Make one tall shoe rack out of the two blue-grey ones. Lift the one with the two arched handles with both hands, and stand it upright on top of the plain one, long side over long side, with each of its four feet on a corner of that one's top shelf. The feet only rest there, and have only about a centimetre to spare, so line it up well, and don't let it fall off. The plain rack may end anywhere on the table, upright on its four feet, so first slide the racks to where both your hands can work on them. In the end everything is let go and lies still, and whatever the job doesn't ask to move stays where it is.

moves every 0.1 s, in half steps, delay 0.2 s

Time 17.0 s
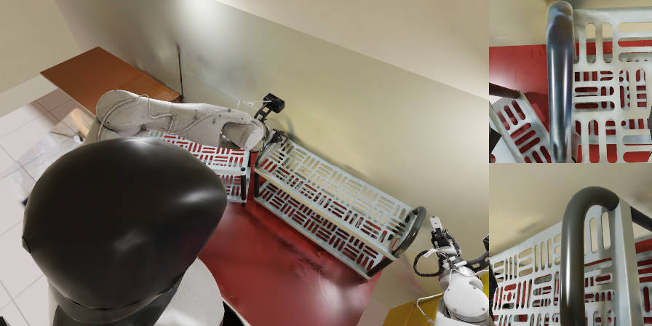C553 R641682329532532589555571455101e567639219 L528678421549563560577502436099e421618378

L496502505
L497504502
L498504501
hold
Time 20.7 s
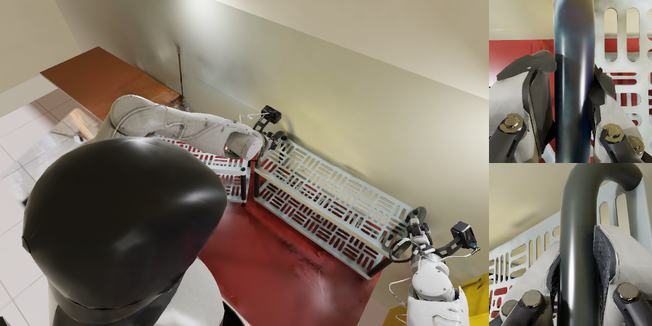C553 R634693340532531589555571456015e568642226 L528694425547563561578501438016e426620377

L502498499
R502484499 L504482495
R503466498 L504466492
R508436497 L504438489
R510414497503496498490 L506418488500498497490
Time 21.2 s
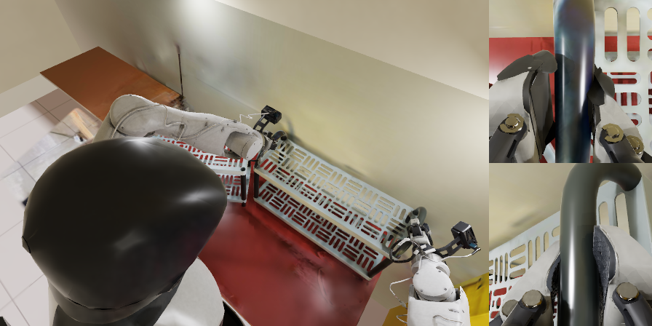C553 R634692340532533589554571455015e568641226 L528693424547564561579502438015e426619376

R512388496505496496490 L508394484
R514374492504496499490 L508382481503496498490e493434465
R514366492506496498490 L509374478505496496490e496428458
R514364492506496498490 L506372478
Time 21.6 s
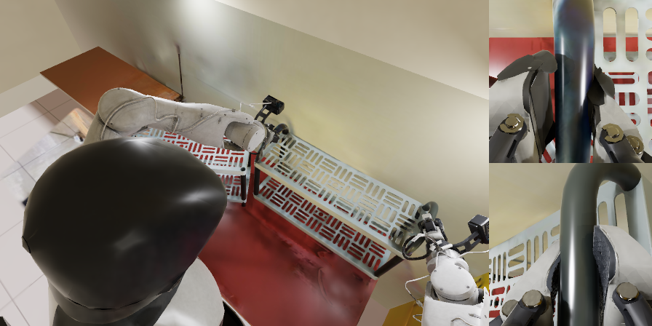C553 R636677338530534589555570455015e567637223 L528678421546565561579501439015e424611373

R509366496505496496490 L501374479503496498490
R508364497505496496490 L499376478503494498490
R506364498506496498490 L494374479503494498490
R503366500506494498490 L491374479503494498490
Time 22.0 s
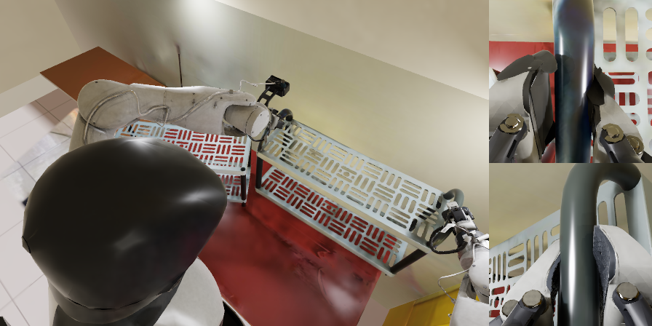C553 R638654335527534590556570457015e566631222 L528655415544565562581501441015e423598365

R495368506505494496490 L482374483503494498490
R487368510505494496490 L473378488503494498490e484448439
R471376525506492498490 L456384495505492496490e472452441
R461384535504490499490 L440388500505490496490
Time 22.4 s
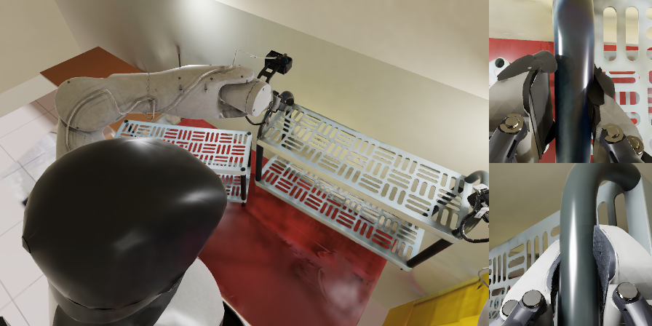C553 R638631335524533591558570459015e564624227 L525632410542565564583501444015e421589355

R453412543503490498490 L434418510502490496490
R449436546503492498490 L435440517502490496490
R447454546503492500490 L433458518502492499490
R463466531503494500490 L457470513502494499490e472486476
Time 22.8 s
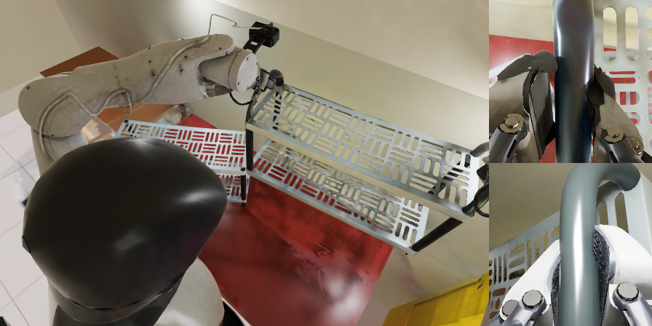C553 R632613341519532593560571463015e562618235 L514614409538564567586501449015e414581346

R459472531504494499490 L454478515502494499490e469486476
R447474540503492498490 L439482519502494499490
R438472550503490498490 L426480521500492497490
R455476534503494500490 L449484516502494499490
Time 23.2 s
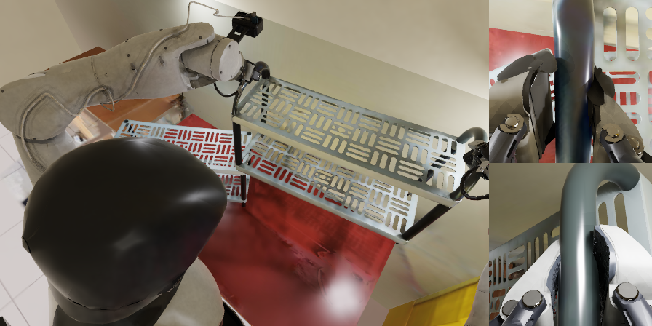C553 R624609348516532593562571465015e560615237 L504610412536564568588502453015e407579343

R457482533503494500490 L451488518502494499490
R446484541503492500490 L439492519502494499490
R435482550504492499490 L425490524500492497490e450498480
R454484532502494499490 L451492518e471496479
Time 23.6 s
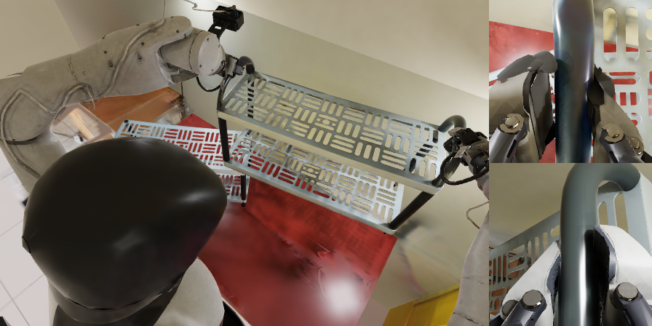C553 R615607356512532594563571468015e559614239 L492608414533563570590502456015e399579341

R453486531502494499490 L449492516502494499490
R443486538503494500490 L437494520502494499490
R434488548503492500490 L425494524502494499490
R454486532504494499490 L449496516
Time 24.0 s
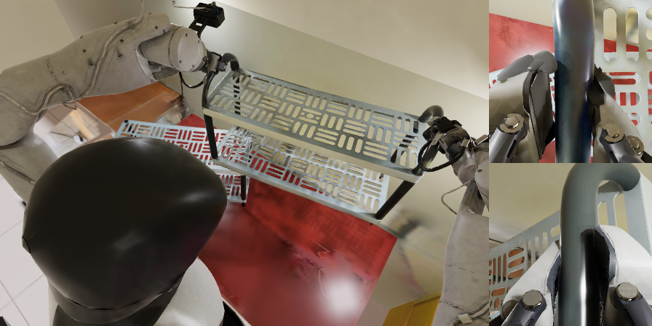C553 R605607363509532594564571470015e558612241 L481607417530563571591502459015e391578338

R455490529503494500490 L451496515499494498490
R445492537503494500490 L439498516499494498490
R432492546502494499490 L426498521500492497490
R453492531 L451498515
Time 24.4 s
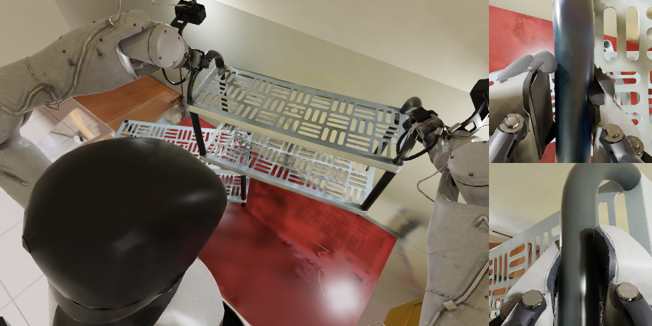C553 R596606370505532595565571473015e557611244 L470607420528563572593502462015e384580337

R455492529503494500490 L451496515502496499490e474506485
R442492536503494500490 L439496516502496499490e467508483
R430494543503492500490 L425496520500492497490
R452494529503494500490 L450498513
